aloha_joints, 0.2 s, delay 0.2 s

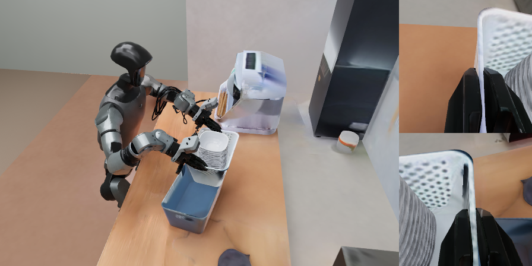R joints -55 -56 -15 -2 106 74 -49, 380 -224 220, 85 7 -51, -2 -99 -16, 4. L joints -84 19 -36 -1 -103 30 88, 383 -23 220, 86 -13 -50, -3 -98 21, 4. Camera 556 -893 900, -22 76 -61, 96 28 0
[-1.470, 0.324, -0.620, -0.014, -1.801, 0.529, 1.536, 0.05, -0.960, -0.981, -0.254, -0.030, 1.843, 1.289, -0.864, 0.05]

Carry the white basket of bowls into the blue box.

[-1.525, 0.113, -0.630, 0.072, -1.651, 0.501, 1.537, 0.00, -0.765, -1.085, -0.524, -0.058, 1.749, 1.349, -0.632, 0.00]
